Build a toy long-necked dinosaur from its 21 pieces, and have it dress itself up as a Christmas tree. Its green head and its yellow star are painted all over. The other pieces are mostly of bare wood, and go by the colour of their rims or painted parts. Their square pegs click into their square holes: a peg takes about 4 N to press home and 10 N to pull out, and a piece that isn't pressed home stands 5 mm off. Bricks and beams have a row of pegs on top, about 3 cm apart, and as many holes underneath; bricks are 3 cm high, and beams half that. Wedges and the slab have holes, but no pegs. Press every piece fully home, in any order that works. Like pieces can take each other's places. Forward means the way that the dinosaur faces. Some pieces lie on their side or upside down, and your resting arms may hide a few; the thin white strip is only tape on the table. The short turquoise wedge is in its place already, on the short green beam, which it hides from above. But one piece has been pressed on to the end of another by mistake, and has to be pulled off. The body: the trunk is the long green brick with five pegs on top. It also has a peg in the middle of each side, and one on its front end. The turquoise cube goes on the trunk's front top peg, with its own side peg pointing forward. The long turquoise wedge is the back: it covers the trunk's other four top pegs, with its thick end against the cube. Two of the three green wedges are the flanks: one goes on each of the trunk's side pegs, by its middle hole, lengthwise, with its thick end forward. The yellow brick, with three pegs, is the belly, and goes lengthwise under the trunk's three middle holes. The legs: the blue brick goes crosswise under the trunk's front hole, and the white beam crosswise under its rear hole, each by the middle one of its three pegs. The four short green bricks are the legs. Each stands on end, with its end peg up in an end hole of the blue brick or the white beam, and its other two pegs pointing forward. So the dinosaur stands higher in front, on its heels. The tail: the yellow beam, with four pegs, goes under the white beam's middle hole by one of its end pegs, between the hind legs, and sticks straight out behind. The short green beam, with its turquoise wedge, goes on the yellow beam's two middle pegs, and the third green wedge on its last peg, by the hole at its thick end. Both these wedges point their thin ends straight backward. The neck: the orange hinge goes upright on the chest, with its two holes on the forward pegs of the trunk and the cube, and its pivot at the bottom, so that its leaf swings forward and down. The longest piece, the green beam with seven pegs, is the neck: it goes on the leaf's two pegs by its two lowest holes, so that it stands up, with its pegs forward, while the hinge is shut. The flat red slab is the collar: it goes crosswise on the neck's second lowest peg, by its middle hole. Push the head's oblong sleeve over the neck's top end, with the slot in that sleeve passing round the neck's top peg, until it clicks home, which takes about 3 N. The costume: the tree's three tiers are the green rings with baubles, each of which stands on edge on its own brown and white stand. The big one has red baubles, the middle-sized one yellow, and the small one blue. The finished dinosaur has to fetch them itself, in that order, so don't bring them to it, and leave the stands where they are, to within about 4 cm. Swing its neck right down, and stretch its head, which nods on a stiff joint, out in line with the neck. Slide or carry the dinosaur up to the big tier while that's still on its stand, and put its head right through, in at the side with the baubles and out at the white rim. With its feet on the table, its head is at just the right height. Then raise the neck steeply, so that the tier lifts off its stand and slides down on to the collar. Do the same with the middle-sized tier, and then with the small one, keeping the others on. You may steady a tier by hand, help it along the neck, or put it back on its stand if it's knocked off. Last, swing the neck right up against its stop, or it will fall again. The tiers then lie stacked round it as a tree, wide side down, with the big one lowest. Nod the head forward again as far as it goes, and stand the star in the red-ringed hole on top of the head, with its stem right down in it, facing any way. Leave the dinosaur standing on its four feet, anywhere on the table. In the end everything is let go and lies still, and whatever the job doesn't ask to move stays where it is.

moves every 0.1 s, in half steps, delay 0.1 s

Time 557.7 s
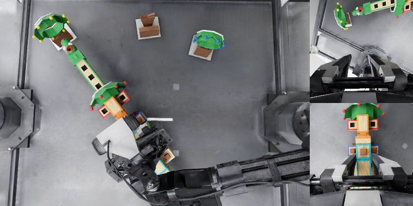C585 R485643248472586542579496562031 L417605282508598518543513411039

R486488501493500506490
R485486499493500506490
R484488501493498504490
R482486504493498506490
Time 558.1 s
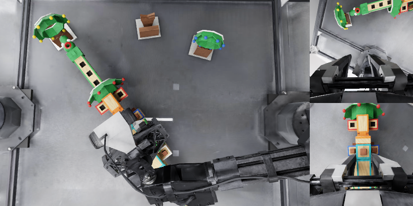C585 R483644249471586542579496562031 L417605282508598518543513411039

R483486506495500505490
R486484501495500505490
R491482496495500505490
R492482493495500505490
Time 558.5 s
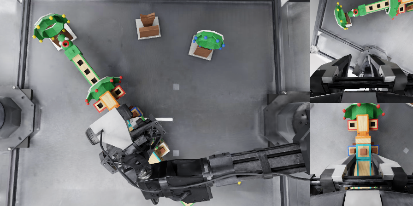C585 R482644251472586542579496562031 L417605282508598518543513411039

R492482493495498505490
R492482493493500506490
R494482493495500505490
R494484493495500505490
R497488497
